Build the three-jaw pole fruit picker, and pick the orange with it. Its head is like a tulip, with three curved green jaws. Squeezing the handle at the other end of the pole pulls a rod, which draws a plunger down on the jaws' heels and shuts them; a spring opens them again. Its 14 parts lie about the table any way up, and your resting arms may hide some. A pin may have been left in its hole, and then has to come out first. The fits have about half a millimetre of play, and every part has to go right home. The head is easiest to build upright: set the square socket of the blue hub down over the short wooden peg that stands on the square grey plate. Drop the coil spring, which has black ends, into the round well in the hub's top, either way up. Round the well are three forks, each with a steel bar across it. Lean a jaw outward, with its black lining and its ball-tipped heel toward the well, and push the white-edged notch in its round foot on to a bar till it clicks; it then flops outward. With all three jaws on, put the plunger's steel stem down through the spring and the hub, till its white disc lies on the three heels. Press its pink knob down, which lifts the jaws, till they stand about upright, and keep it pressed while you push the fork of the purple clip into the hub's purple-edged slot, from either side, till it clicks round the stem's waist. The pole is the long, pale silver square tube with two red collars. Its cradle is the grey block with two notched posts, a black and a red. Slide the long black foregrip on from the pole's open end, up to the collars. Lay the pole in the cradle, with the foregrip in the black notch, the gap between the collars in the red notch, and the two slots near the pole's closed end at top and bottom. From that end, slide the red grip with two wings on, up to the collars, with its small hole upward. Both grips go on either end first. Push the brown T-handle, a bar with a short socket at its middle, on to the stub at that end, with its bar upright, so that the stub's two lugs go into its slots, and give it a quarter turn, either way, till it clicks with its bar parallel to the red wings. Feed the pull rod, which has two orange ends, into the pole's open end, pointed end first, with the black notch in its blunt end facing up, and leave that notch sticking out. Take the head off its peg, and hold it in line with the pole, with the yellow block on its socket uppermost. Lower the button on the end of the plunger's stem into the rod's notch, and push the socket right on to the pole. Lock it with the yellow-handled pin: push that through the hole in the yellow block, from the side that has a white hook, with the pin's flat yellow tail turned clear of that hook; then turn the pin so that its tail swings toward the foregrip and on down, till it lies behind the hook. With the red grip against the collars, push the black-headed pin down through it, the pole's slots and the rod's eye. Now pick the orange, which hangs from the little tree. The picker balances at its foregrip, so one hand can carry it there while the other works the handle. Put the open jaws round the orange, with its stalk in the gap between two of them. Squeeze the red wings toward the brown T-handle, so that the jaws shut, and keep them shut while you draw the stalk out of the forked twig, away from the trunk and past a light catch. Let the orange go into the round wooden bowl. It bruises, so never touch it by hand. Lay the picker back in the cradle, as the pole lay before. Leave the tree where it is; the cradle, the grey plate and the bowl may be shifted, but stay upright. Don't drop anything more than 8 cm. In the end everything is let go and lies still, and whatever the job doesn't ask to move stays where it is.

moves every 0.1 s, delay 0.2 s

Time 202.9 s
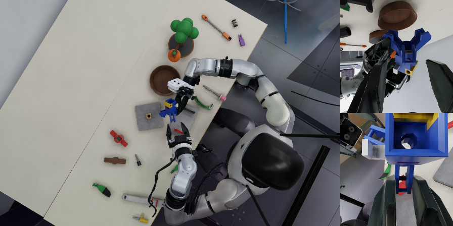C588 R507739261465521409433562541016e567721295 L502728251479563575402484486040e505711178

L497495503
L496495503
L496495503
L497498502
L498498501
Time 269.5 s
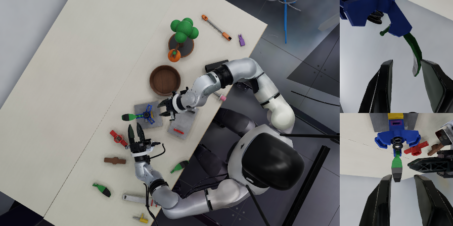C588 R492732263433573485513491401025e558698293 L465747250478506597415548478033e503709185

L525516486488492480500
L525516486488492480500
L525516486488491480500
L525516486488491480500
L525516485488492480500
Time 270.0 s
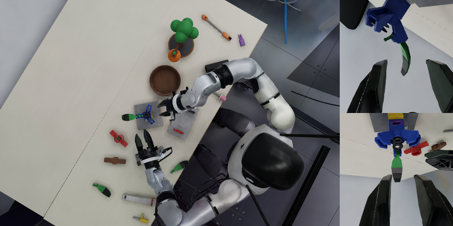C588 R492732263433573485513491401025e558698293 L472750242466528590434561456040e506700176

L525516484488491480500
L525516484488491479500
L526516485488491479500
L526516484488491479500
L527516484488491479500
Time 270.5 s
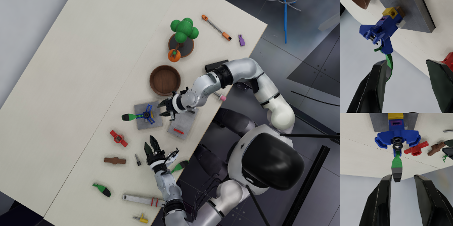C588 R492732263433573485513491401025e558698293 L480753234463551578459566437040e511694169

L527515484488491479500
L527514484488491480500
L526513484488492480500
L526513484488492480500
L526512485488491480500
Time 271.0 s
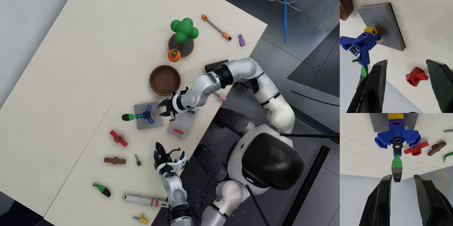C588 R492732263433573485513491401025e558698293 L488757225467572561488561422040e516692165

L526512484488491480500
L526511484488491480500
L526511483489491480500
L526511484489491480500
L526511483488490480500
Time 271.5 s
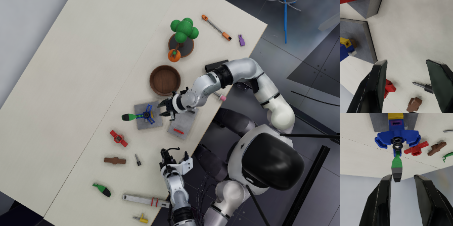C588 R492732263433573485513491401025e558698293 L497760218479588543515546413040e518691163

L526510483488490480500
L526509483488490480500
L524509484489491482500
L521508486491493484500
L518507488492494486500
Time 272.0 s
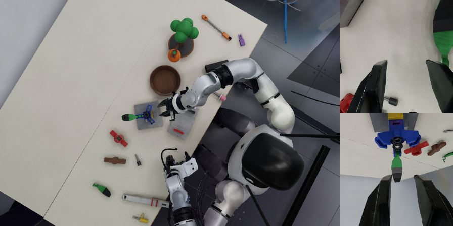C588 R492732263433573485513491401025e558698293 L505762210498597525539524411040e518691163

L514506491494496490500
L514506492495497491500
L513506492495497492500
L514506492495497491500
L514506492495497491500
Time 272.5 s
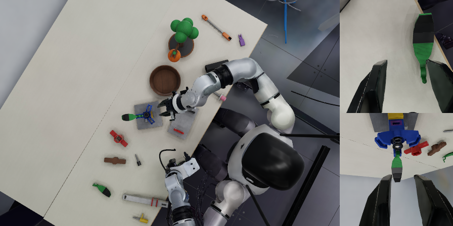C588 R492732263433573485513491401025e558698293 L510763207509598518549511414040e517691164

L514506491495497490500
L513505492495497491500
L511504494496499494500
L510503496498500496500
L508503497498501496500
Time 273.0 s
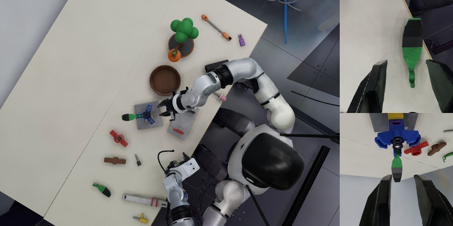C588 R492732263433573485513491401025e558698293 L512764205516598513554503416040e516691164

L509503498499501496500
L509503498499501496500
L508503498499501497500
L506502498
L505501499
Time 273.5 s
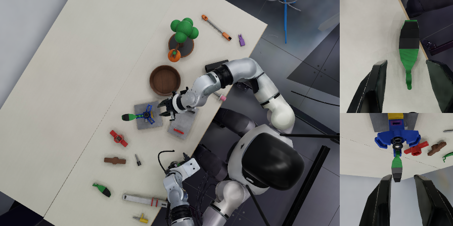C588 R492732263433573485513491401025e558698293 L513764204517598512555501416040e516691165

L503501500
hold
hold
hold
hold
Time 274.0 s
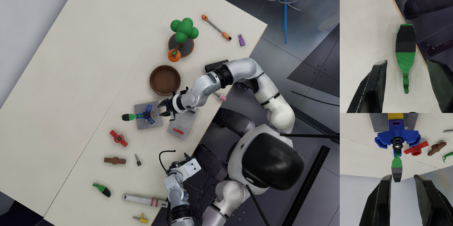C588 R492732263433573485513491401025e558698293 L514765204519598512554500416040e516691165

L501505501
L502510501
L502513502501500500500
L500512501
L499510501
L498507501
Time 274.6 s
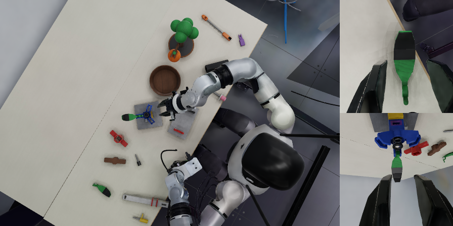C588 R492732263433573485513491401025e558698293 L516768205521597512553499415040e514692167

L498507501
L498508500
L499508500
L498507500
L497504500
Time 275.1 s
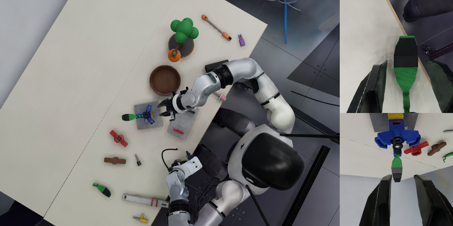C588 R492732263433573485513491401025e558698293 L517771205521597512553499415040e512693169

L497502500
L497500499500499501475
L498500499500499501475
L498500500500499501486
L498500500500500501489
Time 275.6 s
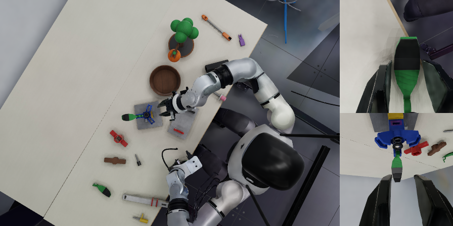C588 R492732263433573485513491401025e558698293 L516773205520597512554500416027e511693170

L499500500500500500489
L499500500500500500489
hold
hold
hold
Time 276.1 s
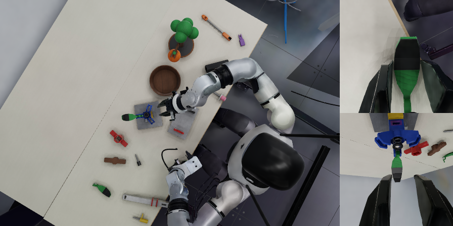C588 R492732263433573485513491401025e558698293 L516773205520597512554500416027e511693169

hold
R509499503 L499486502
R518497507 L499472504501499500490
R524496506 L497466516504497497490
R524495504 L496469525506496494490
R523495503 L494472530507494493490
R521495503 L490473532507492494490
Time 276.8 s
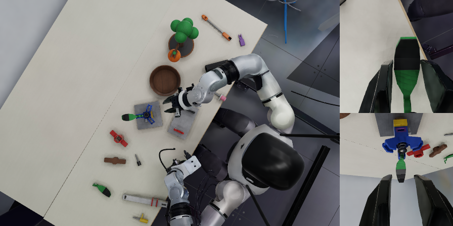C588 R498732267433573486512492401025e563698296 L515764208520597515556501417027e514691167

R519496503 L489475535507492494490
R517497502 L488475536508491493490
R511498501 L491483525506493495490
R506499499 L490483525506493496490
R502500499 L488481531507493496490
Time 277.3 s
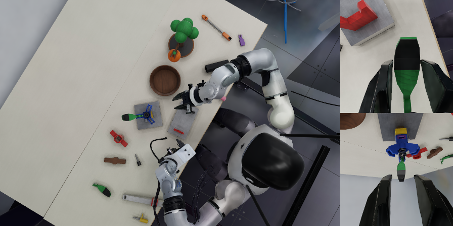C588 R506730269433573486512492401025e570697300 L511754222527592526565503424027e510689172

L486477538509492495490
L488482527507493496490
L488483528507493496490
L487482534508492496490
L485480541510491495490e490506519
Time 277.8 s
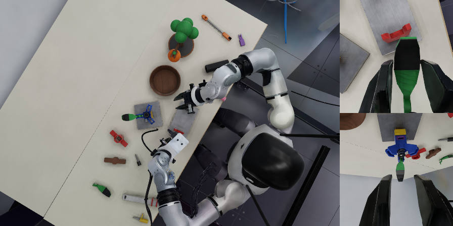C588 R507729269433573485513492401025e571697300 L508748233531588536572503431027e507688179

L487483529508492497490e494506511
L487483530508492496490
L486481536510492496490
L484481542511491494490
L486484529509492496490
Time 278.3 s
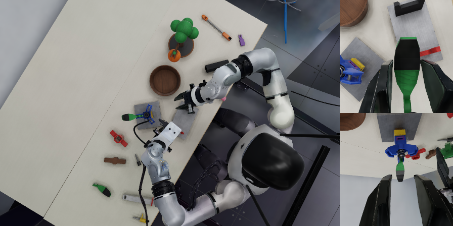C588 R507730269433573485513491401025e571697300 L504744246534582546579502439027e504690185

L486485531509492496490
L485485536510491496490
L483484544511490494490
L486485529509492496490
L485487528509492497490
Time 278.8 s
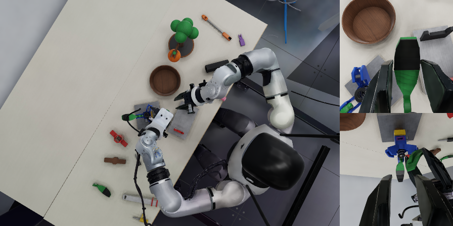C588 R507730269433573485513491401025e571697300 L500741261535574557585500448027e501692195

L487488528509493497490
L487489531509493496490
L486488526509493497490
L488488522508494498490
L492488516506496499490
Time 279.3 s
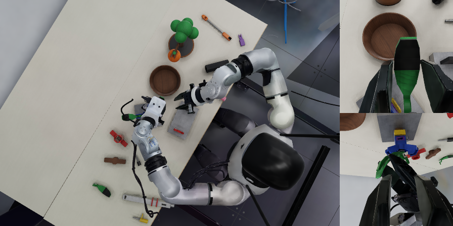C588 R507730269433573485513491401025e571697300 L496741273533567566590498457027e501696203

L492491511505497499490
L493494508505497499490
L493496508505497499490
L493495508506498499490
L493495508506498499490
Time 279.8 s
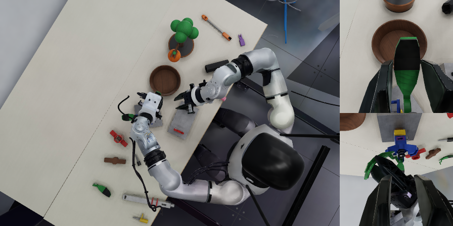C588 R507730269433573485513491401025e571697300 L493742277532563571592497461027e501699208

L492494508505497499490
L494493507505498500490
L495491506504499500490
L495490504504499501490
L495490504503498501490
